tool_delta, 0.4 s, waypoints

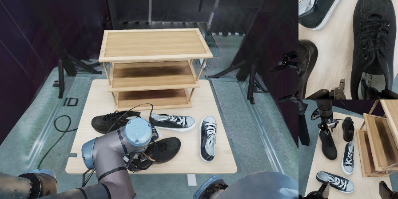R 368 333 310, -49 84 24, 0 -28 96, 88. L -53 684 247, -8 98 19, 43 21 -88, 31. Camera 761, 0 79 61, 100 0 0

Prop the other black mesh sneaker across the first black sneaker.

R500500500 L499499501501500500470
